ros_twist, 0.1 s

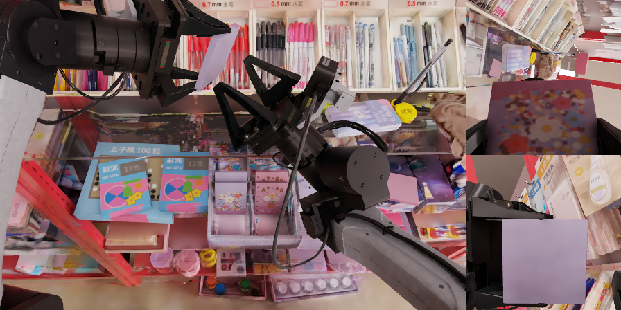R 325 -10 434, 48 68 55, 88 -39 -28, 97. L 344 30 455, 36 -85 -39, 15 -35 92, 74. Camera 5 8 712, 57 -2 -82, -2 -100 1

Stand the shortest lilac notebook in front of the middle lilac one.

right_twist: {linear: {x: 0.004, y: 0.008, z: 0.008}, angular: {x: 0.00, y: 0.00, z: 0.00}}
right_gripper: {position: 0.098}
left_twist: {linear: {x: 0.000, y: 0.000, z: 0.000}, angular: {x: 0.00, y: 0.00, z: 0.00}}
left_gripper: {position: 0.067}
